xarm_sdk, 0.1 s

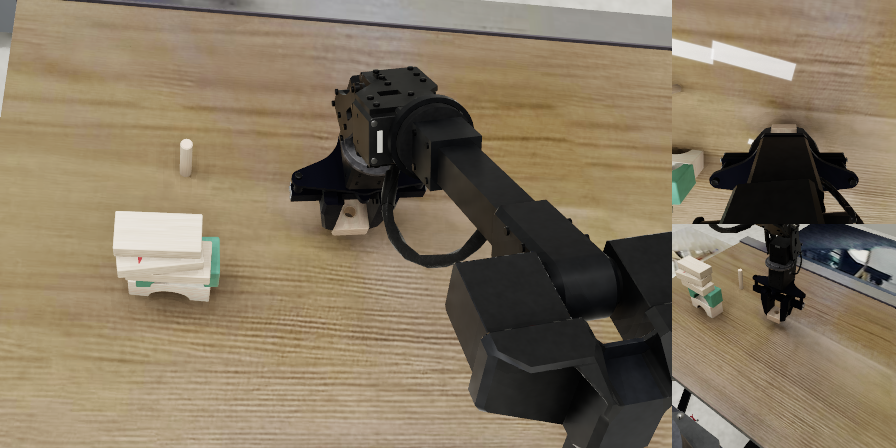R 321 53 33, 0 -1 -100, 7 -100 1, 27. Camera 0 185 710, 41 -16 -90, -4 -99 15
arm.set_servo_cartesian([321.4, 53.2, 32.9, 179.7, 0.2, 3.9])
arm.set_gripper_position(415)

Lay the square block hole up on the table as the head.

arm.set_servo_cartesian([321.2, 52.5, 21.2, 180.5, 0.7, 3.4])
arm.set_gripper_position(255)
